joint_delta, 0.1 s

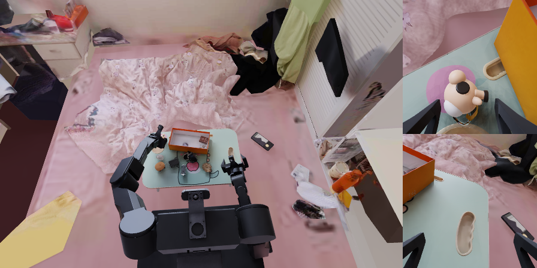R joints 4 11 5 -106 6 2 31, 442 -222 101, 94 1 -34, 12 -95 29, 99. L joints 52 -22 -60 40 52 -14 -31, 649 203 20, 56 -30 -77, -48 -88 -1, 57. Camera -150 -9 1304, 54 -3 -84, -7 -100 -1

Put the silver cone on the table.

L500471510573513524461501
